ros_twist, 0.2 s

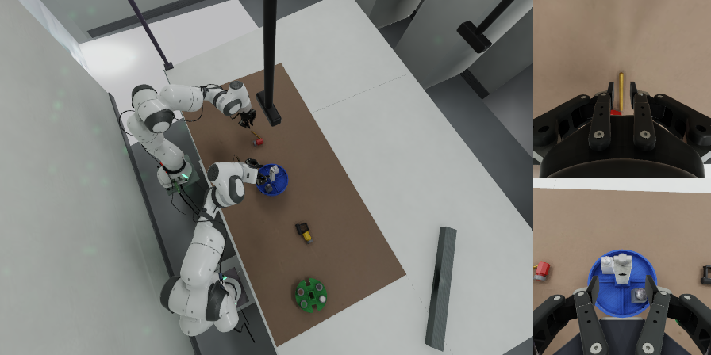R 437 40 292, 65 1 -76, 3 -100 1, 61. L 516 431 71, 9 -17 -98, 92 38 2, 25. Camera 273 -331 1453, 13 28 -95, 91 -42 0

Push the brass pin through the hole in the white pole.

right_twist: {linear: {x: 0.001, y: 0.001, z: -0.002}, angular: {x: 0.00, y: 0.00, z: 0.00}}
right_gripper: {position: 0.061}
left_twist: {linear: {x: 0.017, y: -0.019, z: -0.061}, angular: {x: 0.01, y: 0.03, z: -0.04}}
left_gripper: {position: 0.025}
